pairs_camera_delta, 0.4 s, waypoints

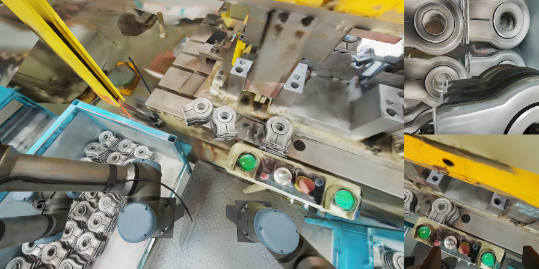R 453 -46 57, 3 -6 100, 100 1 -3, 87. L -729 304 839, -23 31 92, -90 -43 -9, 69. Camera 1055, -2 -41 -91

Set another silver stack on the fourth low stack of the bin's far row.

R: grip=+1 | L: position x=-2 y=+3 z=+5 rotation rx=+0.1 ry=-0.1 rz=+0.0 grip=-40
